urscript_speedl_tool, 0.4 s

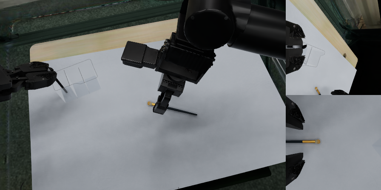R 50 643 279, -17 98 5, 25 -1 97, 51. L -259 585 328, 66 55 52, 67 -12 -73, 6. Camera 718, 0 91 41, 100 0 0

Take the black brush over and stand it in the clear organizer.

speedl(in_tool([0.001, -0.001, 0.000, 0.00, 0.00, 0.00]), a=5) # right
rq_move(95) # right
speedl(in_tool([-0.001, 0.000, 0.002, 0.00, 0.00, 0.00]), a=5) # left
rq_move(255) # left
